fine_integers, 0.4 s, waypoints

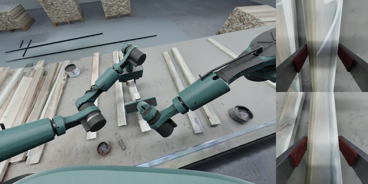R 519 33 57, 55 19 -81, 32 -95 0, 49. L 664 83 56, 12 4 -99, 32 -95 0, 49. Base. Head 3 58. Camera 260 3 570, 54 4 -84, 4 -100 -3
51904,3310,5693,-28542,-4715,-9253,4869,66406,8255,5641,-30696,-5072,-1896,4876,0,0,0,510,10102

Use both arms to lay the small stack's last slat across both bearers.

53189,-1622,5664,-25726,-10652,-8360,484,64056,9224,5638,-28571,-11809,-1792,492,-2,2,3,508,10086
